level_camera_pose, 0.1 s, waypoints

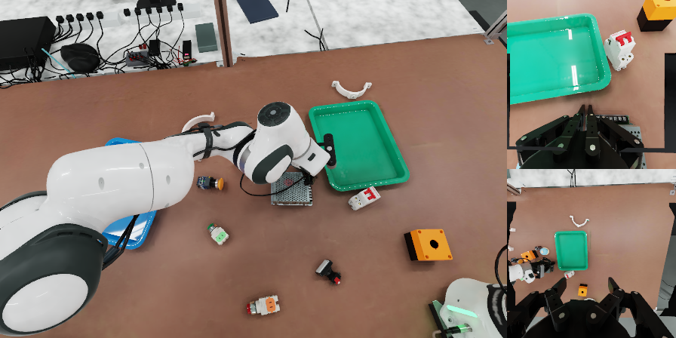R 512 244 460, 1 100 -6, 99 0 14, 89. L 188 699 306, 43 90 -1, -4 0 -100, 9. Camera 723, -1 91 42, 100 1 0
R628561365501600494599500514089 L547675326543590499496500400009

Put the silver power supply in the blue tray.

L546674326542591499497500400010
